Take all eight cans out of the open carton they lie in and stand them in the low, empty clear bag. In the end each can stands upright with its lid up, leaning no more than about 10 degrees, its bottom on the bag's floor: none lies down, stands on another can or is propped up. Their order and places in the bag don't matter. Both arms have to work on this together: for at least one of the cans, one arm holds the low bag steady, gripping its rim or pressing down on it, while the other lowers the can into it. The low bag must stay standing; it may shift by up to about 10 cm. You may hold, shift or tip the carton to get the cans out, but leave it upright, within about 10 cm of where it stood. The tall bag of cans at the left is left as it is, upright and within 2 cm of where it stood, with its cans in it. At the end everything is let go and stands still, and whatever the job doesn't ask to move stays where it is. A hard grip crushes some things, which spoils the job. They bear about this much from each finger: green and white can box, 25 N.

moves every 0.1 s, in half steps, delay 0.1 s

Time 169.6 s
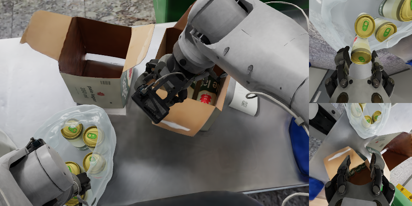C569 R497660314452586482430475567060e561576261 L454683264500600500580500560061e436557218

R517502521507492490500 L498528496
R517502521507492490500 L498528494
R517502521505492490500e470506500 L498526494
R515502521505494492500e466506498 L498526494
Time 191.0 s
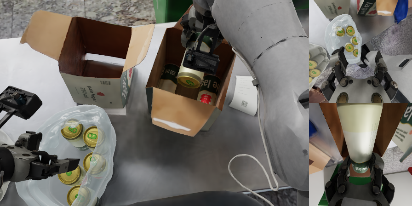C569 R527661348499600500405499530057e551593273 L455648280546584529586466462085e397574191

R475494480498504502490
R462488471493506508490
R458486469493506510490
R460486467493508510490
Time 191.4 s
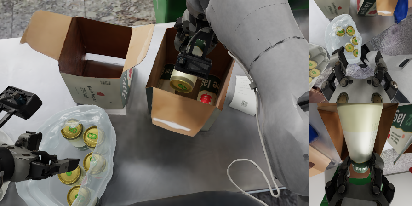C569 R522660344497600497406498533057e550591271 L455648280546584529586466462085e397574191

R460486467493508510490
R460486469495508510490
R460486467495508510490
R460486465493508510490
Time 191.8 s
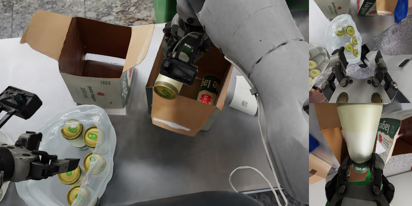C569 R514657338490599494408493539057e550587269 L455648280546584529586466462085e397574191

R460486467493508510490
R460486467493508510490
R458488467493508512490
R458490467493508514490
